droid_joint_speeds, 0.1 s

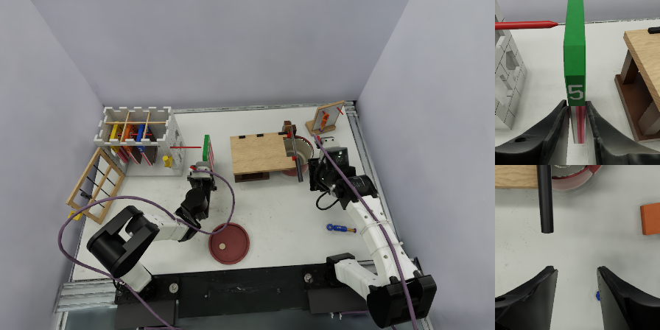R joints 8 64 58 -45 3 4, 279 -276 191, 64 3 -77, 6 -100 1, 39. L joints -43 99 31 66 -39 -1, 375 100 148, 100 -8 -2, -8 -100 -1, 14. Camera -99 -21 995, 49 -3 -87, -7 -100 -1

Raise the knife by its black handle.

[0.00, 0.00, 0.00, 0.00, 0.00, 0.00, 0.56, -0.01, 0.00, 0.02, -0.03, -0.01, -0.02, 1.00]
